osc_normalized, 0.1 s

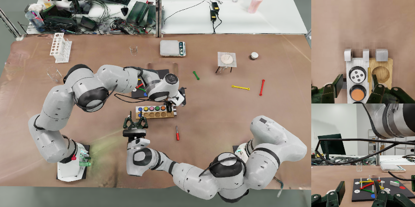R 207 146 169, 100 3 0, 3 -100 1, 56. L 310 -50 33, 1 1 -100, -100 -5 -1, 55. Camera -300 28 1286, 45 0 -89, 0 -100 0

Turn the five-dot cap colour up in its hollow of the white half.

[0.000, 0.000, 0.000, 0.000, 0.000, 0.000, -0.27, 0.000, 0.000, 0.000, 0.000, 0.000, 0.000, -0.28]
